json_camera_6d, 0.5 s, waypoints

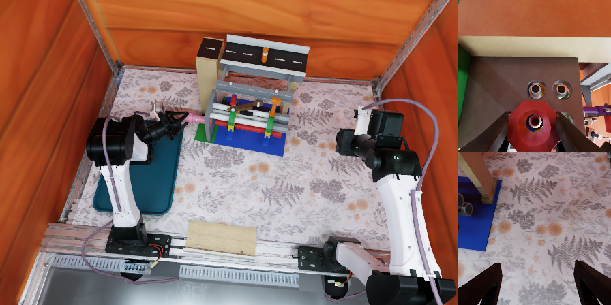R 348 -44 806, 4 -26 96, 100 7 -2, 59. L -157 -130 1015, 85 -46 26, 1 -48 -88, 34. Camera 940, 2 -47 -88
{"right": {"position": [0.348, -0.044, 0.806], "rotation": [0.066, -0.962, -0.266, 0.997, 0.074, -0.021], "gripper": 0.059}, "left": {"position": [-0.157, -0.130, 1.015], "rotation": [-0.529, -0.747, 0.403, 0.010, -0.480, -0.877], "gripper": 0.034}}

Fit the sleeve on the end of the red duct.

{"right": {"position": [0.348, -0.044, 0.806], "rotation": [0.069, -0.961, -0.268, 0.997, 0.077, -0.017], "gripper": 0.060}, "left": {"position": [-0.152, -0.128, 1.014], "rotation": [-0.529, -0.750, 0.397, 0.012, -0.475, -0.880], "gripper": 0.000}}
